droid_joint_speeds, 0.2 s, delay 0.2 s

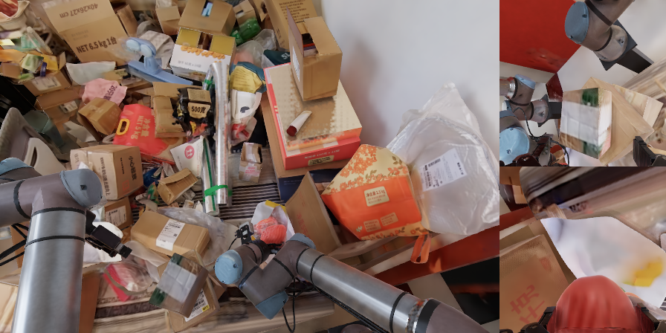R joints 124 -84 125 -130 -128 55, 380 -95 221, 33 -54 -78, 42 82 -39, 83. L joints 92 -86 81 -50 -119 45, 370 328 474, -48 -51 -71, 34 64 -69, 87. Camera 148 43 1115, 54 -12 -83, -22 -98 0

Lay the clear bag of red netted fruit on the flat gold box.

[-0.15, 0.05, -0.74, 0.71, 0.04, 0.09, 0.31, 0.00, 0.00, 0.00, 0.00, 0.00, 0.00, 0.00]
